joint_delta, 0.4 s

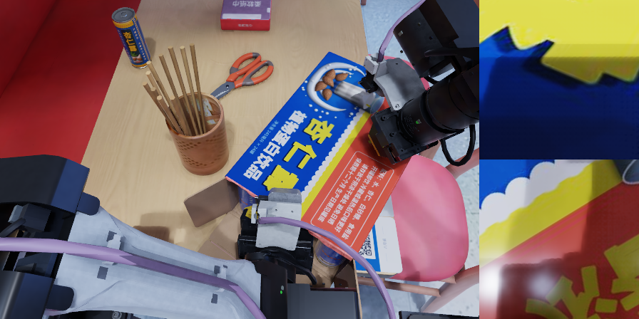R joints 30 77 61 -55 0 1, 255 -166 152, 29 17 -94, 48 -88 0, 0. L joints -89 110 56 -25 -67 -81, 161 -15 80, 92 -5 -38, -4 -100 5, 50. Camera -39 6 581, 50 8 -86, 8 -100 -5

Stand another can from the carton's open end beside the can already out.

R499505500501501498500 L497508498528486527484
